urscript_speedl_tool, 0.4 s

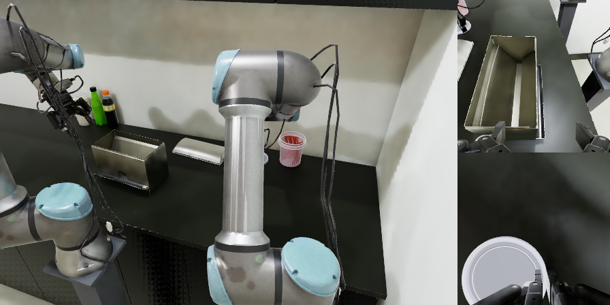R 63 727 1074, 0 100 0, -93 0 -36, 10. L -524 528 963, 52 82 -24, -42 0 -91, 87. Camera 744, 0 54 84, 100 1 0

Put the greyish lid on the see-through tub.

speedl(in_tool([0.002, 0.001, -0.180, 0.00, 0.00, 0.00]), a=5) # right
rq_move(254) # right
speedl(in_tool([0.000, 0.000, 0.000, 0.00, 0.00, 0.00]), a=5) # left
rq_move(0) # left
